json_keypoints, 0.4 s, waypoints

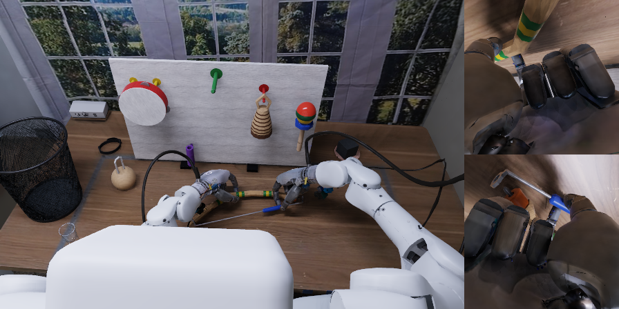R 540 -188 28, -34 18 -92, -93 -18 31, 9, tips -39 -160 222, -39 -178 223, -17 -149 123, 4 -150 118, 19 -160 112. L 592 -53 23, 5 -44 -90, 99 12 0, 14, tips -65 148 221, -66 173 222, -34 144 125, -13 145 122, 3 152 114. Camera -144 -37 954, 71 0 -71, 0 -100 0
{"right": {"points": [580.5, -209.9, 138.6, 553.4, -185.8, 23.3, 526.6, -191.1, 32.1], "thumb": [-38.7, -160.1, 222.3], "index": [-38.7, -177.6, 223.4], "middle": [-16.7, -148.7, 122.8], "ring": [3.8, -149.8, 117.8], "little": [18.9, -159.9, 111.7]}, "left": {"points": [585.3, -0.6, 130.5, 608.8, -50.9, 22.7, 575.0, -55.1, 22.7], "thumb": [-64.9, 148.2, 220.8], "index": [-65.6, 173.0, 222.3], "middle": [-34.5, 144.2, 124.5], "ring": [-12.6, 144.6, 121.8], "little": [3.4, 152.5, 113.6]}}

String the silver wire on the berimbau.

{"right": {"points": [580.4, -205.7, 139.9, 549.4, -181.9, 26.0, 530.7, -185.6, 32.1], "thumb": [-39.5, -158.9, 222.9], "index": [-38.5, -177.1, 223.2]}, "left": {"points": [586.0, -0.9, 130.5, 601.6, -52.2, 22.6, 581.7, -54.4, 22.7], "thumb": [-65.1, 147.8, 221.0], "index": [-65.4, 172.5, 222.1], "little": [3.3, 152.6, 113.5]}}
